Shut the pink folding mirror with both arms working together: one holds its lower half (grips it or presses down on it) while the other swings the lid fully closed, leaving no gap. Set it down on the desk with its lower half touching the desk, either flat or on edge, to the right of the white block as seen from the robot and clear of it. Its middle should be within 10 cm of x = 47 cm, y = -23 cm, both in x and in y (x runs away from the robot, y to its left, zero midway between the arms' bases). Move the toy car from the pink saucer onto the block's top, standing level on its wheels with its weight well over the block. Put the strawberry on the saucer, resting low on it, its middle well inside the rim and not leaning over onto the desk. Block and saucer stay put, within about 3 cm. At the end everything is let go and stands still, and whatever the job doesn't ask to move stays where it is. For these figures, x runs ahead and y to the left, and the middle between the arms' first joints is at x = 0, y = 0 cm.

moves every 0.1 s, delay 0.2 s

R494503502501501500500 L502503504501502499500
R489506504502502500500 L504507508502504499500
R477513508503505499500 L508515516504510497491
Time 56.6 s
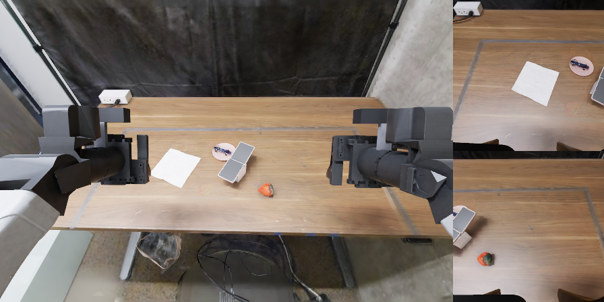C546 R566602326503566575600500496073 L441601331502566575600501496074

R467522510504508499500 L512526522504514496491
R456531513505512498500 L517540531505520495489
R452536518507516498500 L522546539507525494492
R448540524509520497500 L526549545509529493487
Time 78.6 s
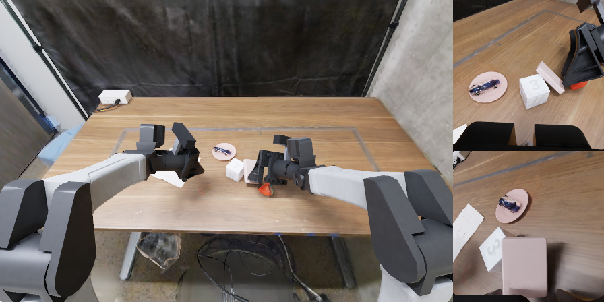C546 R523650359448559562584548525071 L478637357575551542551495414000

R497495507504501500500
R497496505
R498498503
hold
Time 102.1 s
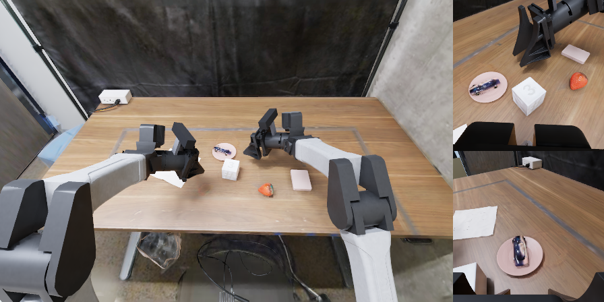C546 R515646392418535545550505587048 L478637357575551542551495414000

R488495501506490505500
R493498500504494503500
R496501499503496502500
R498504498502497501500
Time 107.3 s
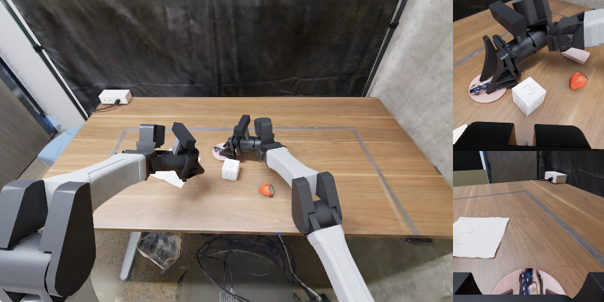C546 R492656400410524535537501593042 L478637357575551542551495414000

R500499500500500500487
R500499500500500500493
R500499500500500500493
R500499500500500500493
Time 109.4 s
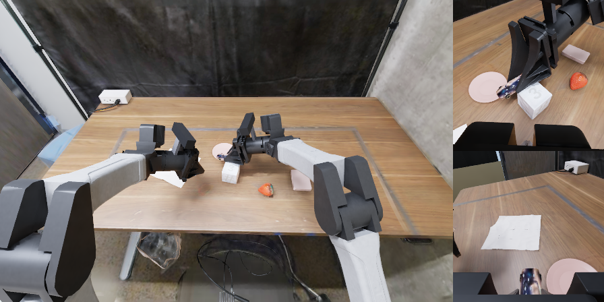C546 R496643377409534524529510595025 L478637357575551542551495414000

R506479494511497502490
R505484500511499503490
R504485502510499503490
R504488501508500502490
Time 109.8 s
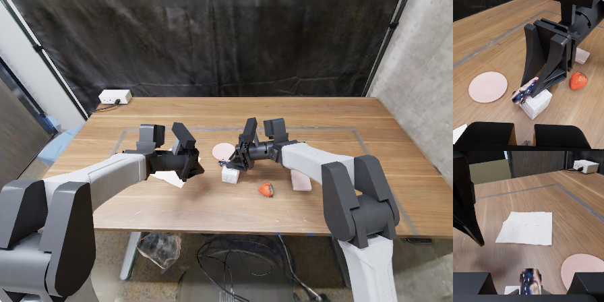C546 R498644371409534522526508596025 L478637357575551542551495414000

R505490501506500502490
R505490501504500501490
R504490501
R505490501
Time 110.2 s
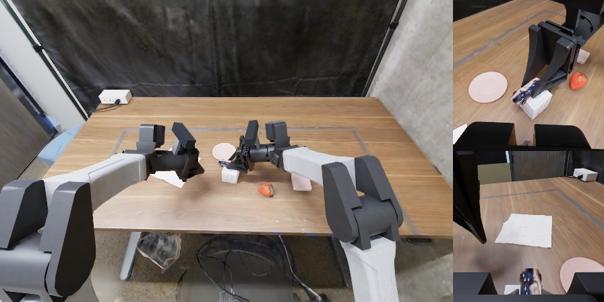C546 R498644371408531523525503597025 L478637358575551542551495414000

R505490501
R505490501
R504490501
R504490501
R504490501
R503490501
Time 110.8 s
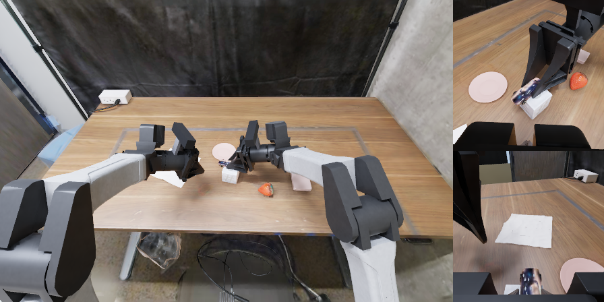C546 R498644371408531523524502597025 L478637358575551542551495414000

R501490502
R499491502
R497491502503500501490
R497493502503500501490
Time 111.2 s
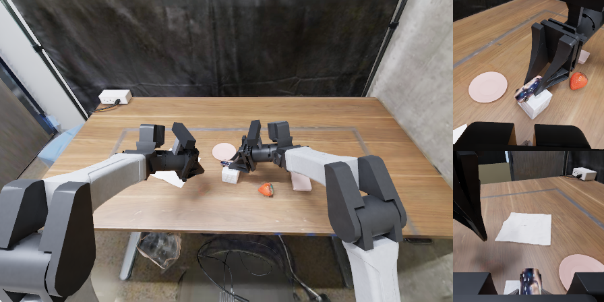C546 R500643370408531523525504597025 L478637358575551542551495414000

R498495502
R498497502
R499499502
hold
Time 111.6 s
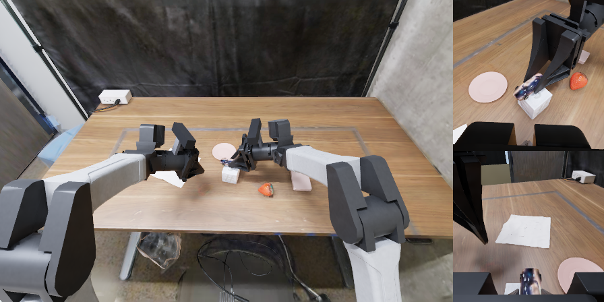C546 R499641371408531524525502597025 L478637358575551542551495414000

hold
hold
hold
hold
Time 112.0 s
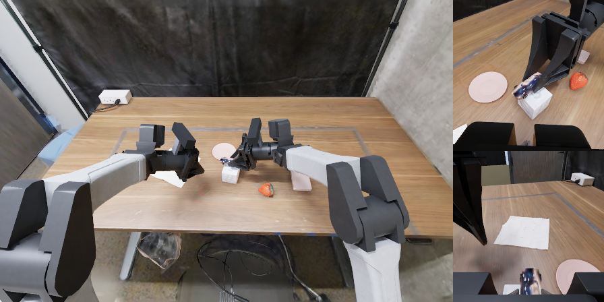C546 R499641371408530524525501597025 L478637358575551542551495414000

R500501497
R500500494
R501501492
R501499492
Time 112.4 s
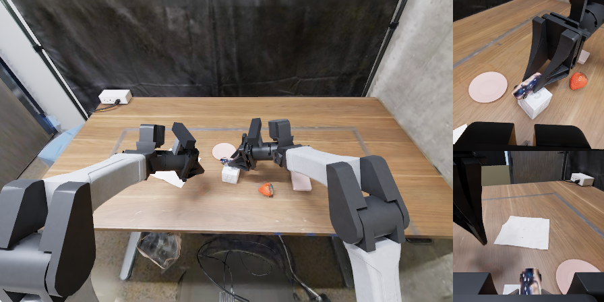C546 R499641371408530524526501597025 L478637358575551542551495414000

R501498495
R501497497
R500497499
R500497500
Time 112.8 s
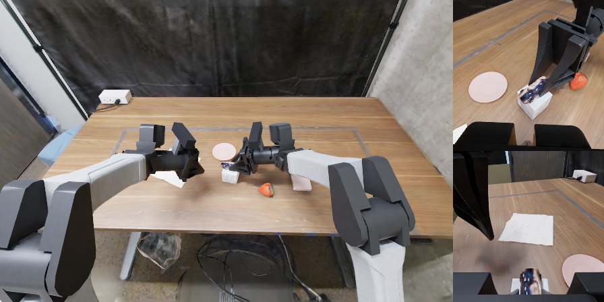C546 R500643368408530524526502597025 L478637358575551542551495414000

R500497501
R500497501
R500497501
R500497501
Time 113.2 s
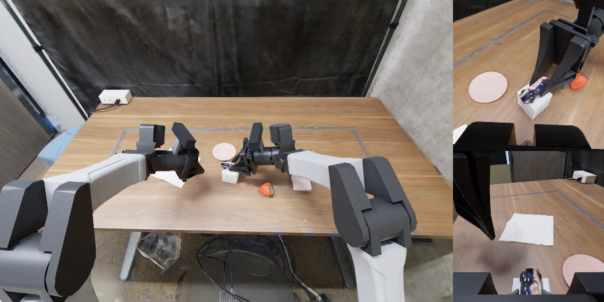C546 R500643368408530524526502597025 L478637358575551542551495414000

R500498501
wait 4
R498503501
R497506501
R497506501
R497506500
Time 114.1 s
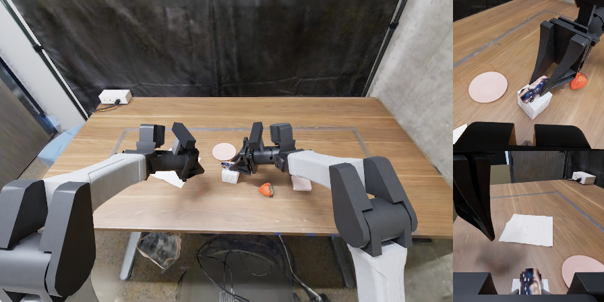C546 R500642368408530524526501597025 L478637358575551542551495414000

R497507499
R497508498
R497508498
R497508498
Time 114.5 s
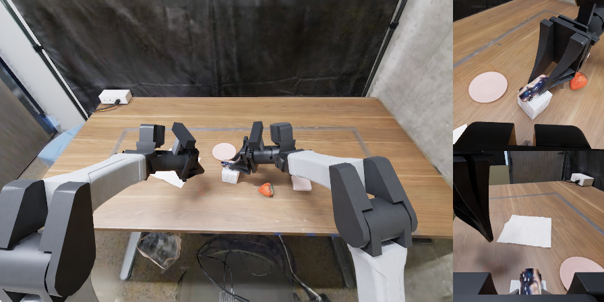C546 R500642368408529525526500596025 L478637358575551542551495414000

R498508498
R499508499
R500508499
R501507499
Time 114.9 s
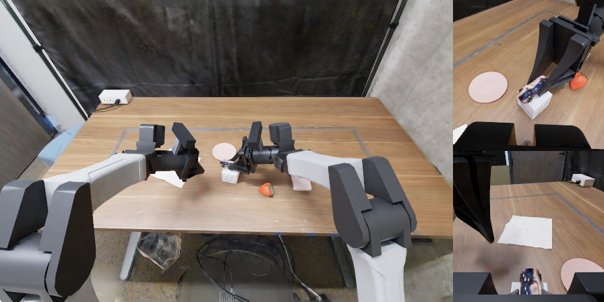C546 R499642368408529525526500597025 L478637358575551542551495414000

R501507499
R501507499
R501507499
R501506499
R501503500
hold
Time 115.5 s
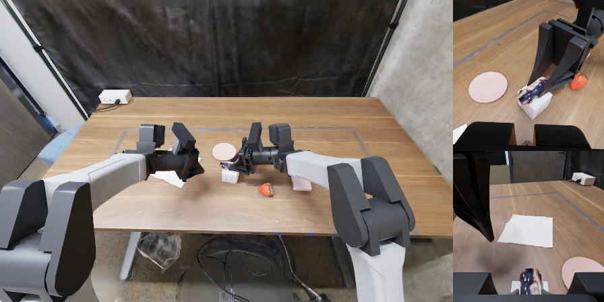C546 R499643368408530525526500597025 L478637358575551542551495414000

hold
hold
R500499500500500500531
R500499500500500500531
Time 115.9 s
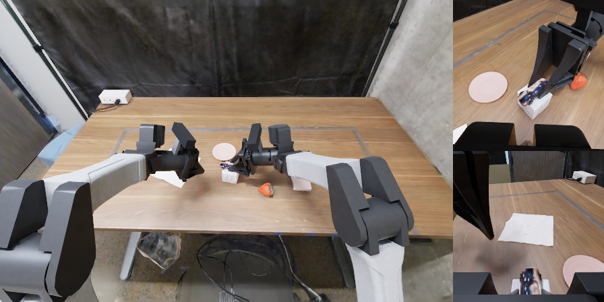C546 R499644368408530524526501597025 L478637358575551542551495414000

R500499500500500500523
hold
hold
hold
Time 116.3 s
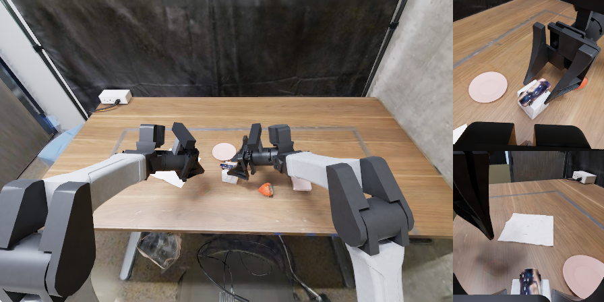C546 R499644368408530524526501597057 L478637358575551542551495414000

hold
R502491500
R504483500
R507468499
R508452498
R516442498502501500500
